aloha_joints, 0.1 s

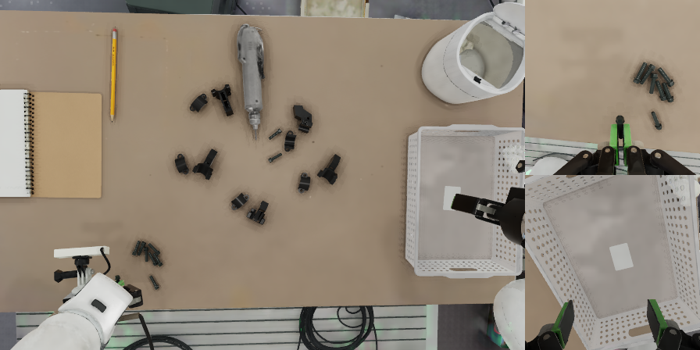R joints 2 -13 -4 -137 -1 125 18, 461 -429 127, 0 0 -100, -30 -95 0, 83. L joints -26 -26 -5 -160 -2 134 -35, 309 229 61, 1 0 -100, 13 -99 0, 4. Camera 557 -4 803, -5 -6 -100, 0 -100 6
[-0.449, -0.462, -0.095, -2.786, -0.033, 2.338, -0.617, 0.05, 0.042, -0.230, -0.070, -2.398, -0.012, 2.176, 0.309, 1.00]

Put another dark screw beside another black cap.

[-0.451, -0.467, -0.090, -2.780, -0.039, 2.322, -0.611, 0.00, 0.042, -0.230, -0.070, -2.398, -0.012, 2.176, 0.309, 1.00]
